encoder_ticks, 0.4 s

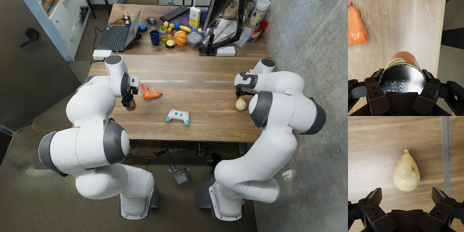R joints -21 19 5 -123 -2 141 -53, 546 -412 125, 0 0 -100, -12 -99 0, 85. L joints -12 -10 19 -142 5 133 49, 455 309 227, 1 1 -100, -100 2 -1, 63. Camera -125 44 1156, 46 0 -89, 1 -100 1
1804,2259,2100,648,2024,3654,1441,85,1907,1935,2267,436,2105,3557,2611,63

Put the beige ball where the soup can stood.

1805,2293,2098,661,2021,3674,1444,85,1907,1933,2267,435,2104,3553,2612,23
